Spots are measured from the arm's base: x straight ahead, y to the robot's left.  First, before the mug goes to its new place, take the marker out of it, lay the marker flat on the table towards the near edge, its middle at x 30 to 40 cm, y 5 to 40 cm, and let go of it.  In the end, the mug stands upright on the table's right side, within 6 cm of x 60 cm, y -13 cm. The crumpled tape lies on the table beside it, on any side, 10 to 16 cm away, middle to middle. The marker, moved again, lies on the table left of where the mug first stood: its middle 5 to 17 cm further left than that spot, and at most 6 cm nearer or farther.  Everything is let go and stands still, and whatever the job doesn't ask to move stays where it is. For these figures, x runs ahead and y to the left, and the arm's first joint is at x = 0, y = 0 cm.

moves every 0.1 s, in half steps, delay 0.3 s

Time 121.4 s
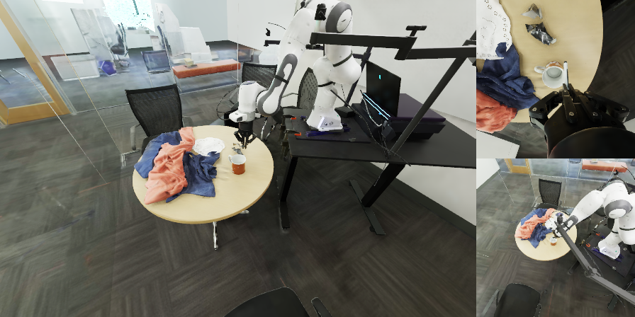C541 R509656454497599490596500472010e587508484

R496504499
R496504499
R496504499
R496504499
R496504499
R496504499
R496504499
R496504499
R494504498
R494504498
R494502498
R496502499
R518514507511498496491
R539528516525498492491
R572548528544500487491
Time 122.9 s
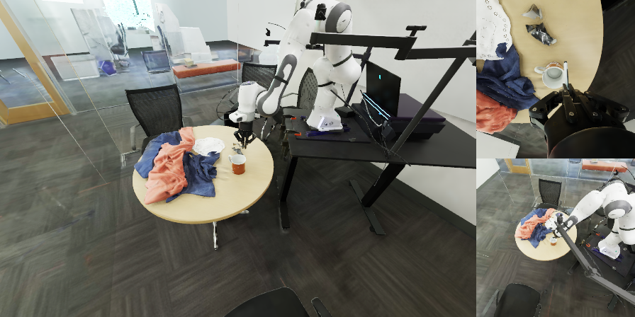C541 R508657454497599490596500472010e587509483

R598564532557502485491
R616574536566504482491
R620580539571504483491
R605580542572504484491
R584580543574502486491
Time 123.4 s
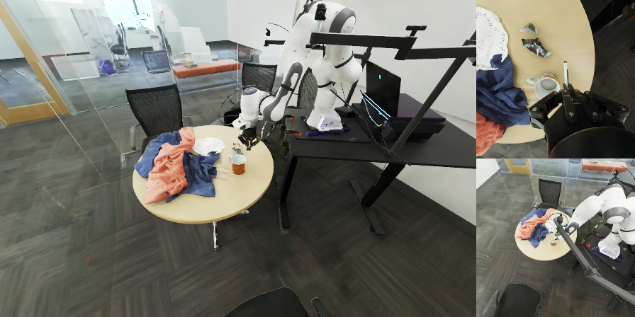C541 R524666460507598519597498474010e590515472

R556596536553502492491
R534612528533502498491
R513608521517504501491
R504594514507504501491
R496570502
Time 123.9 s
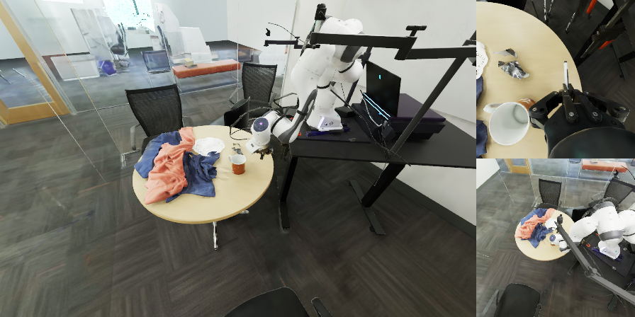C541 R540683466515585551597499475010e594529456

R495552493
R496534489496506502491
R500524487496506502491
R501518486496506502491
R503518487496506502491
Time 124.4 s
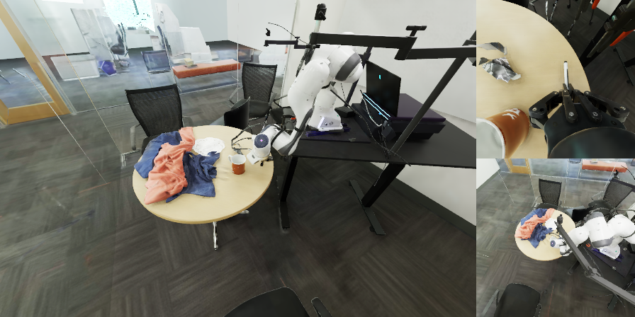C541 R540695468514583554597499475010e592540451

R503514490496506502491
R505510491496506502491
R505508491496506502527
R505506491496506502527
R505506491496506502526
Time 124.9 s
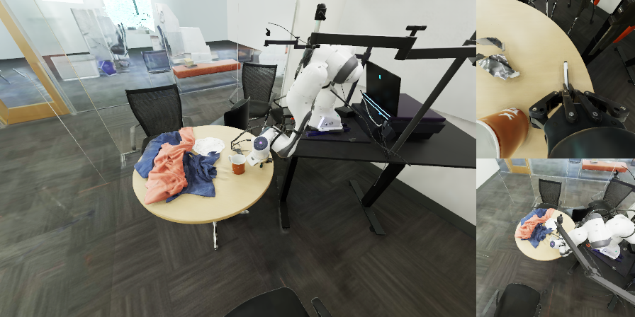C541 R539697468514583554597499476010e591542451

R505506491496506502517
R506504492496506502508
R505502494
R504500498
hold
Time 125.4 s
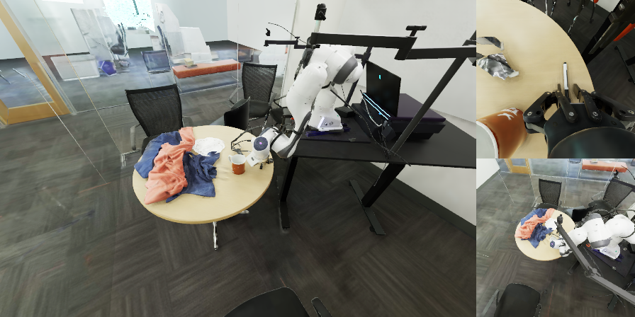C541 R539698467514583553596500474036e590542451

hold
hold
hold
hold
hold
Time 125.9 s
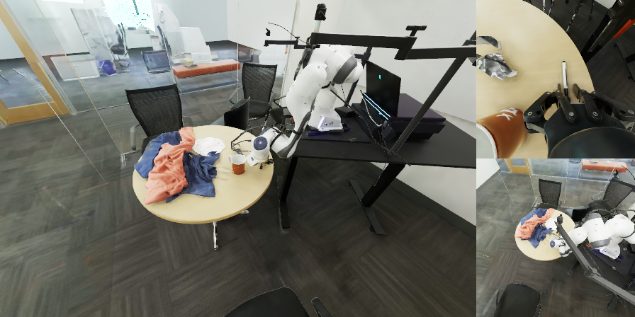C541 R540698467515584552596500473036e590542451

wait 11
R498470493
R493442489
R478398479487500510500
R462358474473498520500
R444338467459498531500
R437330466450496539500
R419364457446496541500
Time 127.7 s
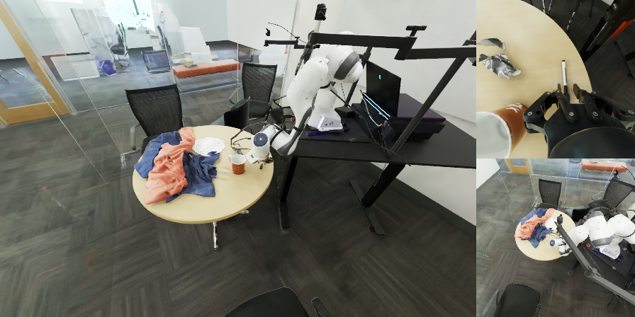C541 R534687462509589544596505471036e592531456

R401400447446494541500
R408462455457494530500
R416510464469494521500
R440542482483496512500
R458558488493496505500
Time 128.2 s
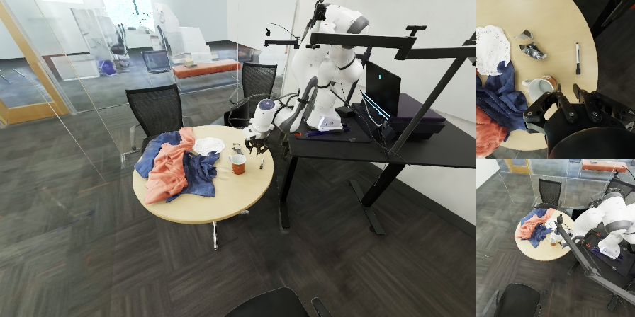C541 R518665451484598513592519467036e594515467

R471552491
R475542490502494501500
R475530490502494501500
R476522491502494501500
R477520494
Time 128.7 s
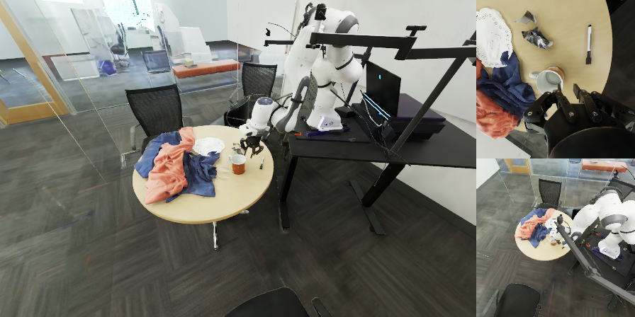C541 R514670451481598507592520465036e589516470

R478518495
R481518498
R487516500
R493510499
R498504499
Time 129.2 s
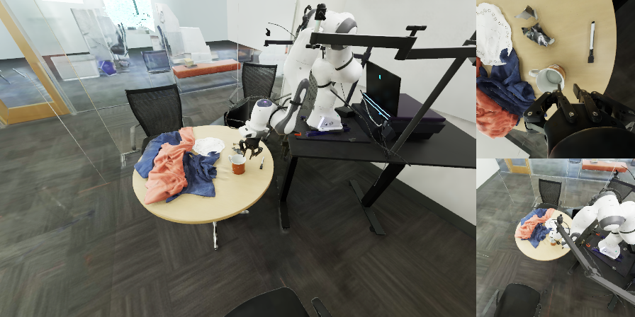C541 R512671450481598507592521467036e588518469

hold
R501494498
R503494500
R503494500
R504494501
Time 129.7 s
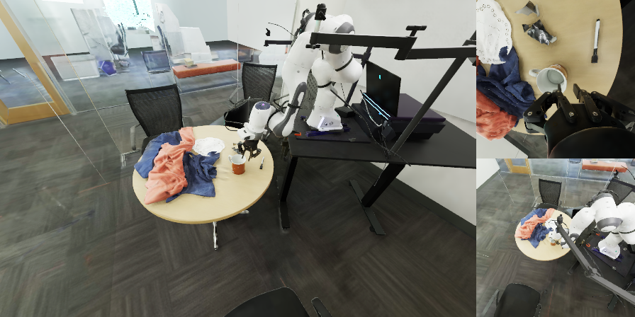C541 R511673449480598507592521468036e586520468

R504494501
R504494501
R504494501
R504494501
R504494501
R503496503
R505496504
R505498504
R505500504
R505500504
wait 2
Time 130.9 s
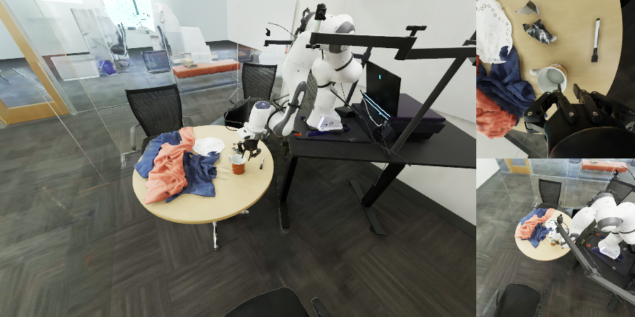C541 R511673449480598507592521468036e587520468

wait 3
R497518500
R493536502
R490552502
R486564504
R480564502
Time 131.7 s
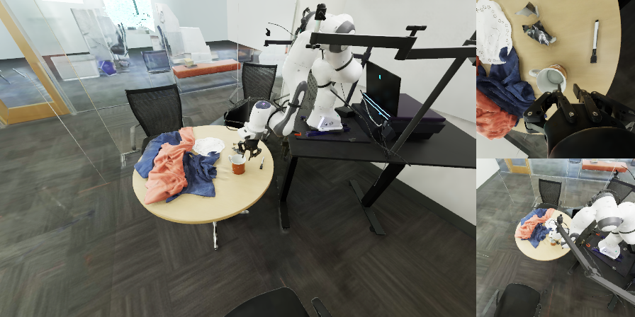C541 R511673450481598507592520468036e586520468

R474560497
R472552493
R474544491
R476538491
R476536491
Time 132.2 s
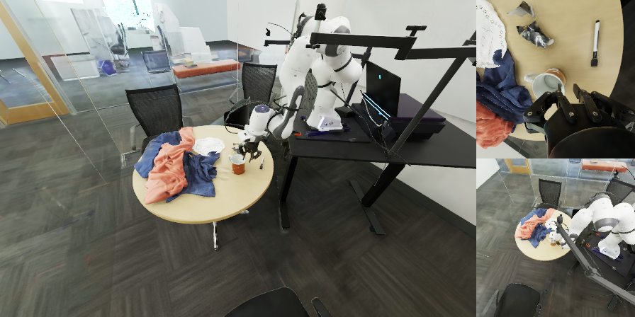C541 R512680452482598508592519467036e583524468

R479530491499498504492
R479526491499498504492
R481524492499498504481
R482522490499498502487
R484520492499498502480
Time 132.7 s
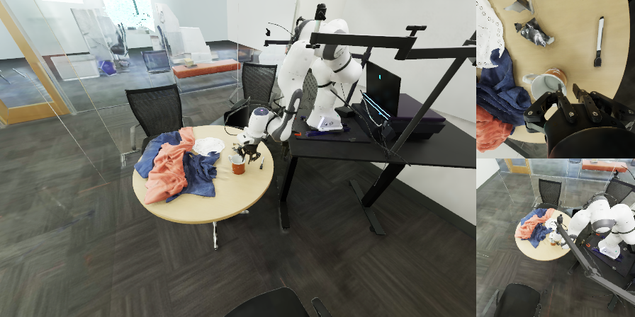C541 R511682452482598508592520467026e581527467

R487518494499498502490
R490514497500498503485
R496508499502500501493
R499484502500500500493
R499460502500500500493
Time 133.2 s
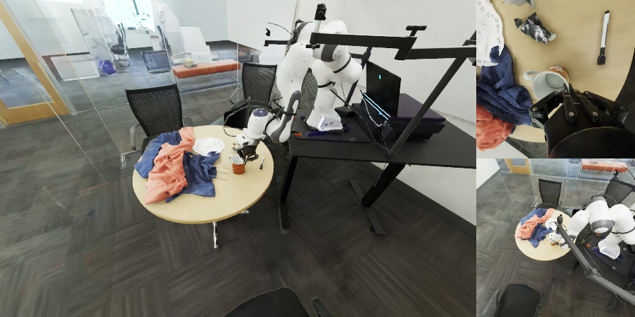C541 R509683450481598507592521467007e581528467

R497420510
R495380522
R497370542
R506374559
R517400561
